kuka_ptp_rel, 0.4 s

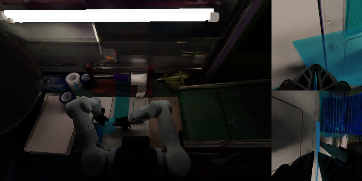R joints -171 102 113 -84 8 -11 -34, 326 205 60, -8 82 -56, -5 56 83, 7. L joints 158 66 -90 -83 -132 40 -28, 320 294 31, -32 -19 -93, -21 -94 27, 0. Camera -100 -18 1278, 53 3 -85, 3 -100 -2

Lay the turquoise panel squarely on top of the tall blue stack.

R: PTP_REL {A1 1.22, A2 0.40, A3 -0.19, A4 -1.17, A5 0.74, A6 0.61, A7 -0.81}
R: GRIP(0.0)
L: PTP_REL {A1 -0.92, A2 0.03, A3 0.15, A4 -0.21, A5 0.18, A6 0.52, A7 -0.36}
